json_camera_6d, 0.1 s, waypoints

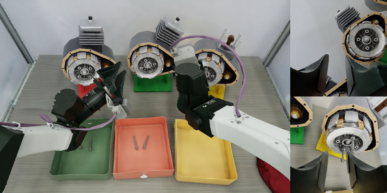R 166 -65 677, 22 -60 77, 89 -19 -41, 32. L -73 -80 638, 77 -61 18, 35 64 69, 31. Camera 709, 0 -60 -80
{"right": {"position": [0.166, -0.065, 0.677], "rotation": [-0.387, -0.779, -0.493, 0.894, -0.187, -0.406], "gripper": 0.032}, "left": {"position": [-0.073, -0.080, 0.638], "rotation": [0.537, 0.463, -0.705, 0.348, 0.640, 0.685], "gripper": 0.031}}

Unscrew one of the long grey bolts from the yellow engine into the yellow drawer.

{"right": {"position": [0.191, -0.070, 0.672], "rotation": [-0.357, -0.790, -0.498, 0.877, -0.100, -0.470], "gripper": 0.032}, "left": {"position": [-0.073, -0.080, 0.638], "rotation": [0.539, 0.461, -0.705, 0.342, 0.646, 0.683], "gripper": 0.032}}
